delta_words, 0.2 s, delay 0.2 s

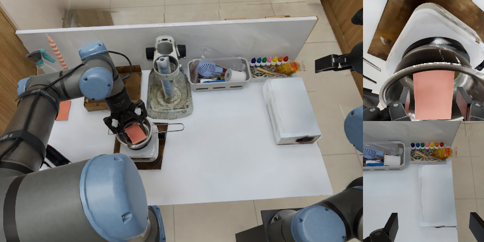R 387 554 423, -4 89 44, 100 2 5, 87. L -170 829 368, 26 87 -41, 85 -1 53, 60. Camera 954, -1 90 44, 100 1 0

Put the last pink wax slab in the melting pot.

L left 1 up 12 away 2 tipaway 0 close 2
